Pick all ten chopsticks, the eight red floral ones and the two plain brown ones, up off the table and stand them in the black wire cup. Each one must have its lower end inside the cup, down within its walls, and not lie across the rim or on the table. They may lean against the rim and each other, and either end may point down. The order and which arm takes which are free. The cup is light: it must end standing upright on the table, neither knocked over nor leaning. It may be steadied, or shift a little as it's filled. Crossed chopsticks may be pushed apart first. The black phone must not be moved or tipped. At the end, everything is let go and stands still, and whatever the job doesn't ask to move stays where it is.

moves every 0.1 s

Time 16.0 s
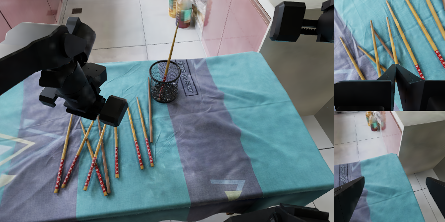C556 R571568345510565576599498488086 L456618322501600510596502471000

L500524487493487499520
L499531483490484499520
L500527487492487500517
L500517493495491500500
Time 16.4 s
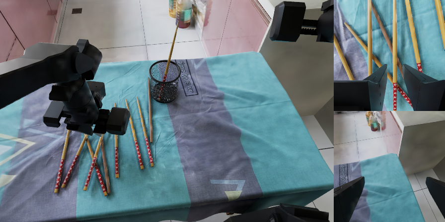C556 R571568345510565576599498488086 L455627316500600499599500489020

L500508498498497500500
L500502499
hold
hold
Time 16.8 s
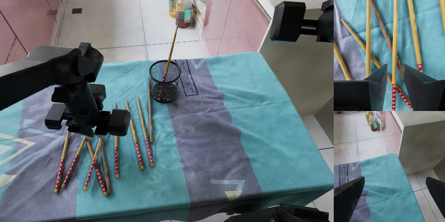C556 R571568345510565576599498488086 L456629316500600498600500490020

L500507500
L500514500
L501517500
L501516500
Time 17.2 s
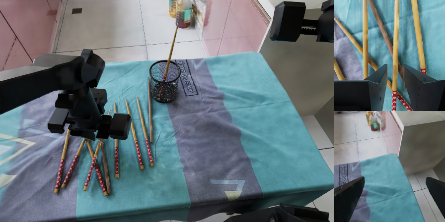C556 R571568345510565576599498488086 L455633316500600498600500490020

L501512500
L500507500
L500503501
hold
